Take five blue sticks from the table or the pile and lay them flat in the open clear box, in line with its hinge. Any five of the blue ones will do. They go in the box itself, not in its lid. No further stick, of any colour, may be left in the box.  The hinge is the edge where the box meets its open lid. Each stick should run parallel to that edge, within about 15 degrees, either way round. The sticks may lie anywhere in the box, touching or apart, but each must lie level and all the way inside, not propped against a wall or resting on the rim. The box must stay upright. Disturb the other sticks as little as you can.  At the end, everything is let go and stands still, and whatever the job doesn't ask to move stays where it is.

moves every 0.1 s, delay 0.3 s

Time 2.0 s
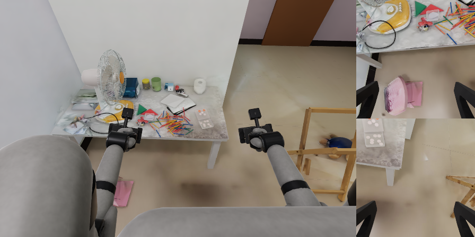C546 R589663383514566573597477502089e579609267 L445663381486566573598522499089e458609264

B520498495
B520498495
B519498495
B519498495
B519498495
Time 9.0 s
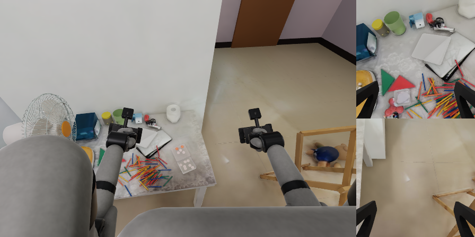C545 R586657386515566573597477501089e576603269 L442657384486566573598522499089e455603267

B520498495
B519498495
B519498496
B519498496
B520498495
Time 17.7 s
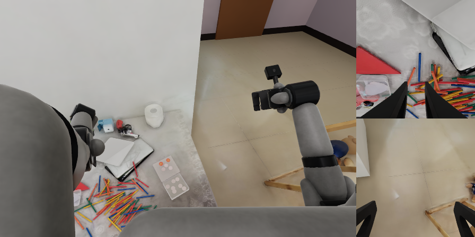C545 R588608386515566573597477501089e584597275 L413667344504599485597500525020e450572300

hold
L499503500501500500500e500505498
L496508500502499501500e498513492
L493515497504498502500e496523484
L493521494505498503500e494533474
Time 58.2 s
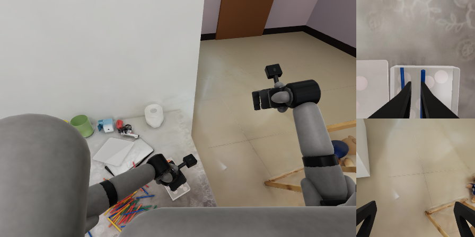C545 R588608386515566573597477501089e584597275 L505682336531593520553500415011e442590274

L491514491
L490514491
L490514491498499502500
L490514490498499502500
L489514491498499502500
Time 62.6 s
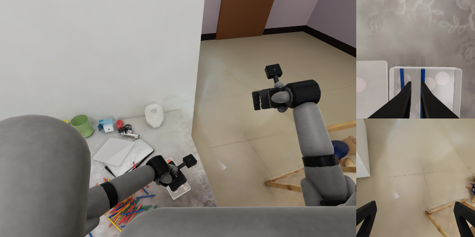C545 R588608386515566573597477501089e584597275 L505683337533592521554501416011e443590274

L489515489
L488515489499499501500
L488514490
L488515488
L488515488498498502500 B501500494
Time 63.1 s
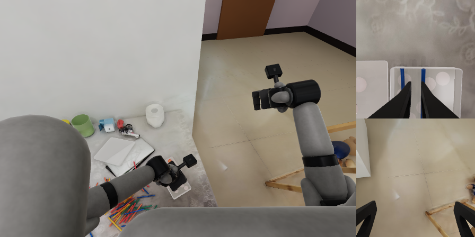C545 R588608386515566573597477501089e584597275 L506683337534591522553501415011e443591273

L487515488498498502500 B501500494
L488515487497499502500 B501500493
L487515488498499502500 B501500493
L486515489498499502500 B501500493
L486515488498498502500 B501500493
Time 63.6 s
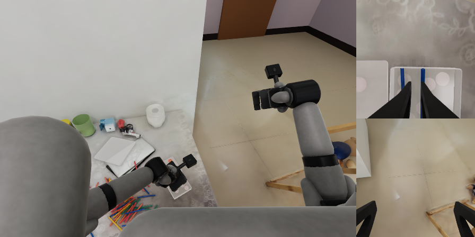C545 R588608386515566573597477501089e584597275 L506683337536590523553501415011e442591273

L487515488498498502500 B501500495
L488515487497499502500
L489515488498499502500
L489515489
L489515489498499501500
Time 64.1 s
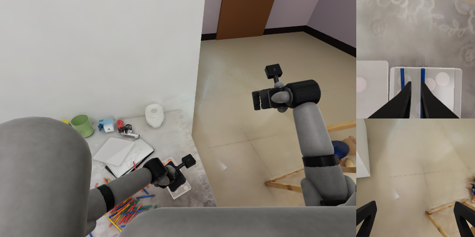C545 R588608385515566573597477500089e584597275 L505683338537590524553501415011e442591272

L490515488
L500500500500500500500 B500500500
L500500500
hold
L499502499
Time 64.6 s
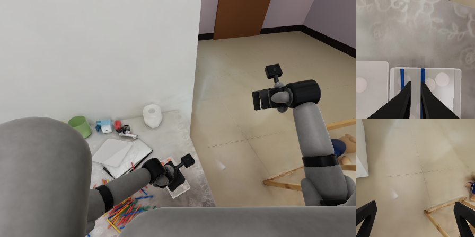C545 R588608386515566573597477501089e584597275 L505682338538589525553502416011e441590272

L498500499499502501500
L497499498497505502500
L497499497497510504507
L495500500498514506507
L497501500498516506513
L499501502498516507509
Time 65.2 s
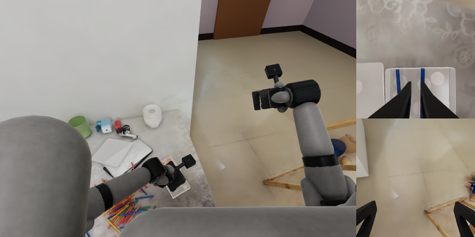C545 R588608386515566573597477501089e584597275 L505682337538590521549500413012e441589273

L504500504499517506512
L507499504499517506508
L505500504500517505511
L505501503500517504508
L503501502500515503507
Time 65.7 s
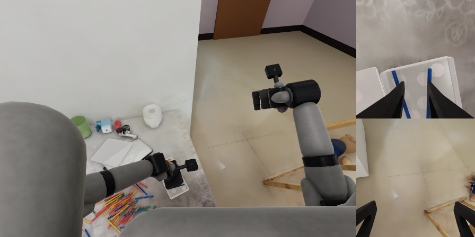C545 R588608386515566573597477501089e584597275 L503684335530595506519500402031e442583282

L503500502501513502500
L503500502501508500506
L502500502500503500505
L502501500500500500510
L503501501500500500508
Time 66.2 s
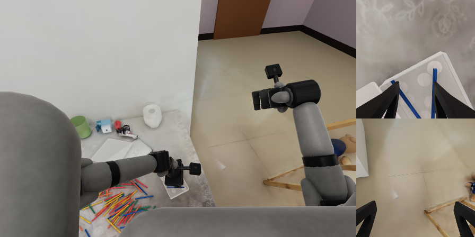C545 R588608386515566573597477501089e584597275 L504684336526597500497501400040e445580286

L502502500500500499510
L501503498500500499506
L498503497501500500510
L497503497501500500510
L497503496500500500509
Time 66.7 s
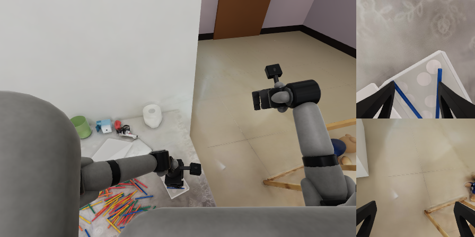C545 R588608386515566573597477501089e584597275 L505684336526597499495500400051e445580287

L498503496500500500508
L499502497
hold
hold
hold
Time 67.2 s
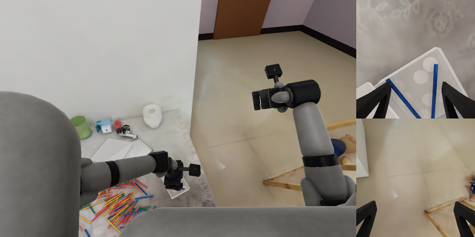C545 R588608386515566573597477501089e584597275 L504685335526597499495500400060e445580286

hold
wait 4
L500498499
L500495499500500502500
L499496497501500506495
L497498497501500509495
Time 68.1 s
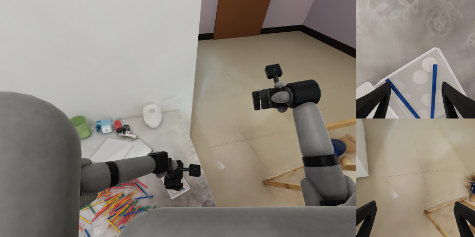C545 R588608386515566573597477501089e584597275 L504684335526597499495500400060e445580286

L499499496501500511492
L501499495502501512492
L505499495502501511492
L504501496501501510492
L503503500501500506492
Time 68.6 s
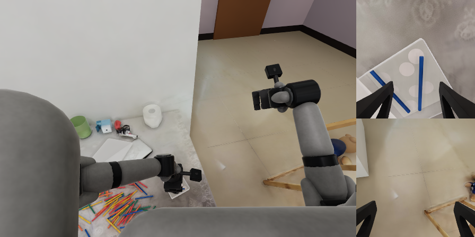C545 R588608386515566573597477501089e584597275 L501684330510599499495500400049e446579287

L501505503501500503492
L497505503500500502492
L498504502500499501492
L500503502500499501492
L501502502500500500492
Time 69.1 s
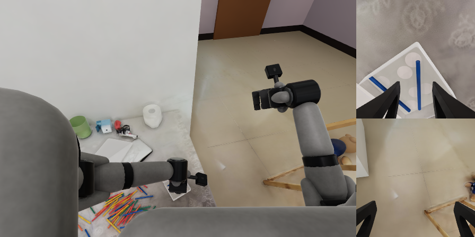C545 R588608386515566573597477501089e584597275 L503685329502600501494501400036e450580289

L500501502500500500492
L499501503500500501492
L500500503500500501492
L500501502500499500492
L501501501499500500493
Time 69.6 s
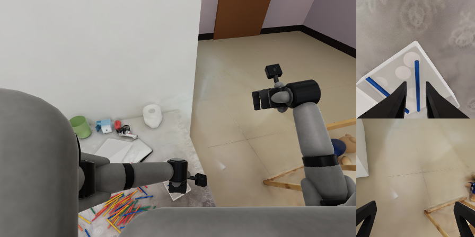C545 R588608386515566573597477501089e584597275 L503686329501600501494501400019e451580289

L500501500499500500495
hold
hold
hold
hold
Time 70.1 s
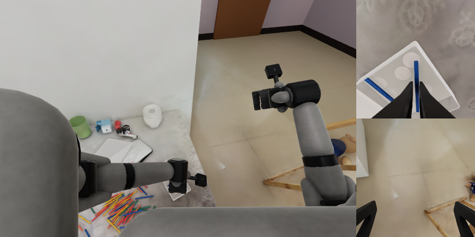C545 R588608386515566573597477501089e584597275 L503686329501600500494500400007e451581289

L500501502500494500500
L500501504500489500500
L501501506500483500500
L503502504500480499500
L502503504500479499500
L501503503500480500500
L502503500499488500500
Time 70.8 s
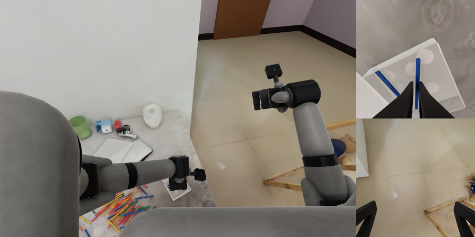C545 R588608386515566573597477501089e584597275 L502685332500600501511501401007e452583288

L503502500499488499500
L499502504500482499500
L498502503500487500500
L502503498499490499500
L502502500499488499500
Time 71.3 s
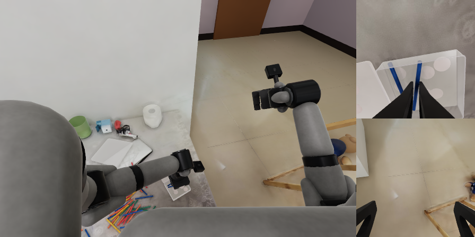C545 R588608386515566573597477501089e584597275 L501685334500600501539501408007e456588286

L501502500500491500500
L503501499
L504501498
L502501499
hold
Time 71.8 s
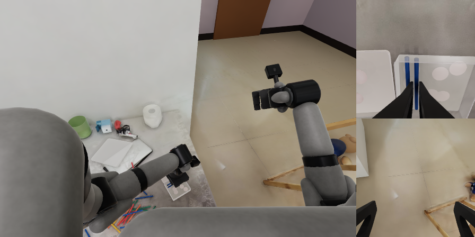C545 R588608386515566573597477501089e584597275 L500686335500600501554501416007e458592283

L502501499
hold
hold
hold
hold
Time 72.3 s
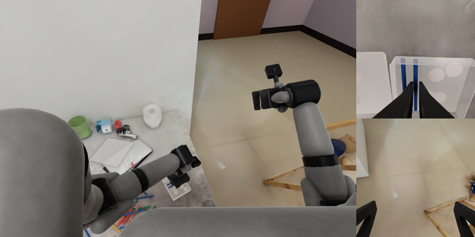C545 R588608386515566573597477501089e584597275 L501686335500600501554501416007e458592283

hold
L500492500
L500483500
L496475500500502500500
L485472498500503501500
L475478492500506501513
L468486487499509501513
L460498483499511502508
L459503484499512502500
